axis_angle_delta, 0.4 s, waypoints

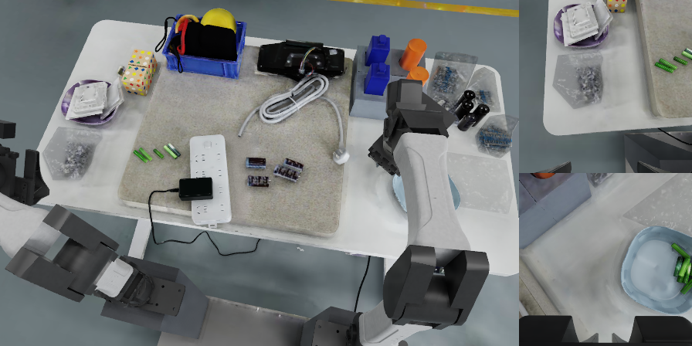R 359 -218 115, 36 -21 -91, -55 -83 -2, 15. L 115 467 173, 56 -1 -83, 1 -100 1, 73. Camera -59 -45 873, 41 10 -91, 23 -97 0

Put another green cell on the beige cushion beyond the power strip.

right position: -0.1 -15.7 -6.0; rotation: -0.05 0.26 -0.97 26.5
left position: 0.0 0.0 0.0; rotation: -0.94 0.24 0.24 0.1
